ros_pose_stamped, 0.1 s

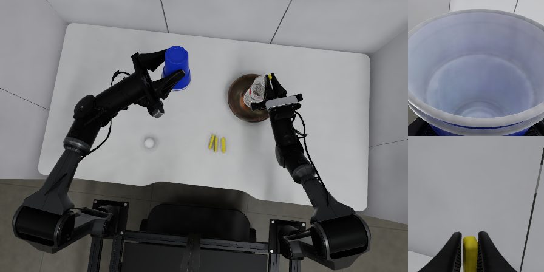R 458 -159 260, 95 31 -2, 31 -95 1, 10. L 400 93 433, 55 -81 23, 84 51 -21, 55. Camera 155 -1 1017, 16 2 -99, 11 -99 0
right_pose: {position: {x: 0.4583, y: -0.1593, z: 0.2596}, orientation: {x: -0.706, y: -0.116, z: -0.691, w: 0.104}}
right_gripper: {position: 0.0096}
left_pose: {position: {x: 0.3995, y: 0.0934, z: 0.4333}, orientation: {x: 0.231, y: 0.578, z: -0.439, w: 0.648}}
left_gripper: {position: 0.0554}

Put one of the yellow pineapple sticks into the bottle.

right_gripper: {position: 0.0305}
left_pose: {position: {x: 0.3995, y: 0.0932, z: 0.4332}, orientation: {x: 0.232, y: 0.578, z: -0.439, w: 0.648}}
left_gripper: {position: 0.0539}
